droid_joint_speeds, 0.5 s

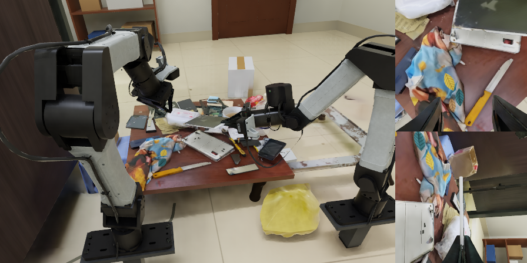R joints 33 98 38 43 -36 -91, 306 8 134, 32 91 -25, 25 17 95, 3. L joints -13 75 71 -59 13 24, 294 206 214, 40 -32 -86, -64 -77 -1, 44. Camera -381 203 548, 84 -12 -53, -15 -99 0

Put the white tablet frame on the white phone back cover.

[-0.01, 0.01, 0.00, 0.00, -0.01, 0.00, 1.00, 0.00, 0.00, 0.00, 0.00, 0.01, 0.01, 0.55]
